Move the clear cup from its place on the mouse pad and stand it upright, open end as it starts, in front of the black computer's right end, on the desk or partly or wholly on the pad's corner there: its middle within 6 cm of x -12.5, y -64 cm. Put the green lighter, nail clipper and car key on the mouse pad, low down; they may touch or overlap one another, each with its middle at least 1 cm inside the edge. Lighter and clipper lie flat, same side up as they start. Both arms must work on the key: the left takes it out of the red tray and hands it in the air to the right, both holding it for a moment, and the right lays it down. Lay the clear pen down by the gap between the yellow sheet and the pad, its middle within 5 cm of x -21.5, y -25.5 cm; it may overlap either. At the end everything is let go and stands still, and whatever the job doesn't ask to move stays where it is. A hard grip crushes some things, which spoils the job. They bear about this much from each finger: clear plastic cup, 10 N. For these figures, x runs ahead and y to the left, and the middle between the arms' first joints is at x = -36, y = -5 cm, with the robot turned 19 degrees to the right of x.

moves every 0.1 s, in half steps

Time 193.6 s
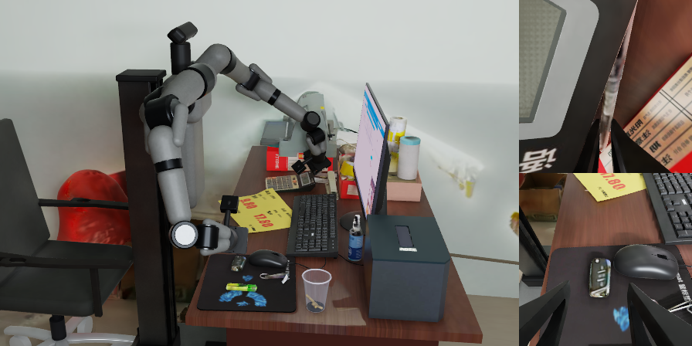C520 R487681607513547587599500485047e449592591 L555708808495584555444452568009e490608789

hold
L496502498
L496502500
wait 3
L499490494
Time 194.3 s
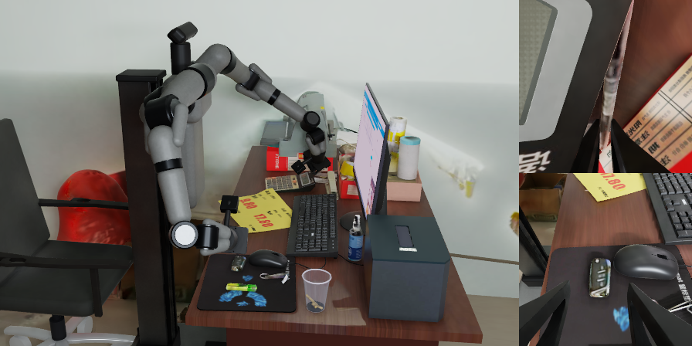C520 R487681607513547587599500485047e449592591 L555708808495584555445452568009e489608789

L499476486
L498464480
L508452481
L510434475
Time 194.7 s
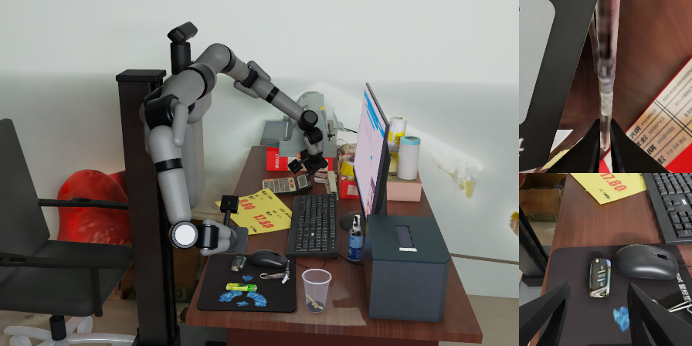C520 R487681607513547587599500485047e449592591 L551705802494584553447452570008e487605790

L507422471501498494500
L495416444
L486414429499498494500
L473422404497496492500
